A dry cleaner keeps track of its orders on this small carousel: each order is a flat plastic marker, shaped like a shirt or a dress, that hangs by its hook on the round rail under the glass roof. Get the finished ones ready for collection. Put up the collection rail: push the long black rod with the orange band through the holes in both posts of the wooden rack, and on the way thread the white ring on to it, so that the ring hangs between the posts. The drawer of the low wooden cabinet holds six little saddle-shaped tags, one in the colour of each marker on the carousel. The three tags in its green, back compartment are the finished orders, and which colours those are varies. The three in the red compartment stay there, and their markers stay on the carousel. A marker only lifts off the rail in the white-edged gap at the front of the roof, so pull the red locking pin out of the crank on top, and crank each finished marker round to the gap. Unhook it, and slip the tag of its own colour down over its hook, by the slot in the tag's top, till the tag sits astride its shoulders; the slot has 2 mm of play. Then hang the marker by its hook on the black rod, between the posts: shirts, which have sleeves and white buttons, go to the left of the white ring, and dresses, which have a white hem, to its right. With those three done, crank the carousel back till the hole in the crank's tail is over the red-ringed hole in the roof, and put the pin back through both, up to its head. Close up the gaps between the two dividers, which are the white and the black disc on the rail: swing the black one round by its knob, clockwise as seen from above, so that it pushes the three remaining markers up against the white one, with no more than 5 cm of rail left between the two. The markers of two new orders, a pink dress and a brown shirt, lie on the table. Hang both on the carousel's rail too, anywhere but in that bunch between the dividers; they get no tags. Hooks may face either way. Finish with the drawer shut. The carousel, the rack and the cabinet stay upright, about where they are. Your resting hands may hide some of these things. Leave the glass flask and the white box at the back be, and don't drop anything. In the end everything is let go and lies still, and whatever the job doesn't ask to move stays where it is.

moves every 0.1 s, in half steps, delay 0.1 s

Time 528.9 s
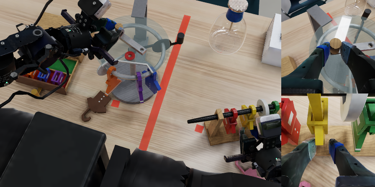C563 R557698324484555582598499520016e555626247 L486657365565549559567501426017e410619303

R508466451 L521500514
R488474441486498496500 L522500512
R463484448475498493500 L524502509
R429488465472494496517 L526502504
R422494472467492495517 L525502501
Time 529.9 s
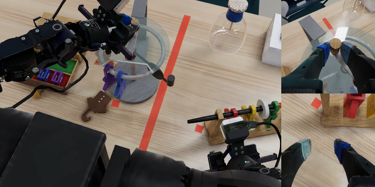C563 R539694308486582556597500524032e560618238 L494657368565549558566501425017e416622306

R438500483470496492500
R445496492480494498500
R453494496480494498500
R459498488470496490500e475534527
R442496488466494492500e466542538
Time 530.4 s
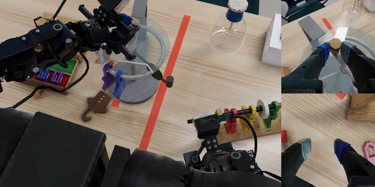C563 R528695303491593534596500527032e557623243 L494657368565549558566501425017e417623306

R443496490468494491500
R456496495467494487500
R456496493465494488500
R477498501481496491500
R479500500484496495500
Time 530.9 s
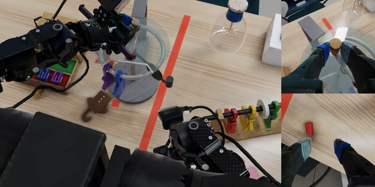C563 R515695300498600505595501532032e548632254 L494657368565549558566501425017e417623306

R483502491478496490500
R474498496479496492500
R485498500488498495500e498494540
R496506501493500496500e508490533
R500510500494498495500
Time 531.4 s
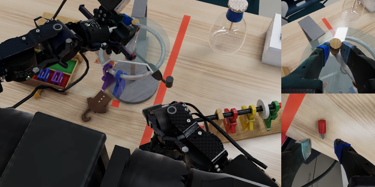C563 R510695298503599489594501535032e544634263 L494657368565549558566501425017e417623306

R500514500494500495500
R489514499495500497500
R491514499495500497500
R496510499496498499500e500494519
R501504502e505492515
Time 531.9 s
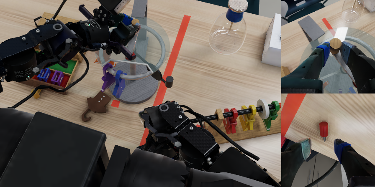C563 R509698297505599484594501535032e542633267 L494657368565549558566501425017e417623306

R504500505
R503500503
R502502501
R504502501
hold
hold
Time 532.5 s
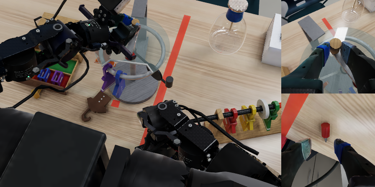C563 R508698297505599484593501536032e542633268 L494657368565549558566501425017e417623306

hold
R502512501 L496500501
R502520499 L494500502
R501522498 L494500502
R495514497
R492512494
